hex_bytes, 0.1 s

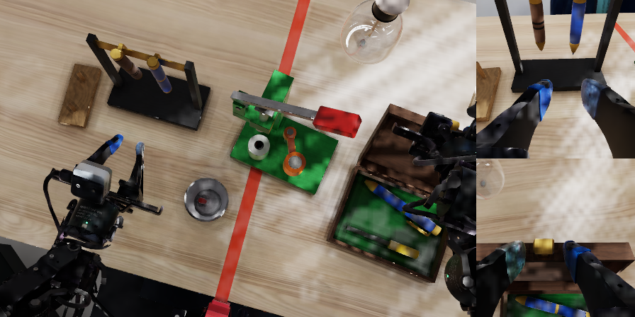R 291 670 196, 25 75 61, 93 -1 -38, 34. L -160 732 190, 32 17 93, 95 0 -33, 27. Camera 818, 0 98 22, 100 0 0

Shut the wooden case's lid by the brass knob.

800800800800800800AE0800800800800800800B42
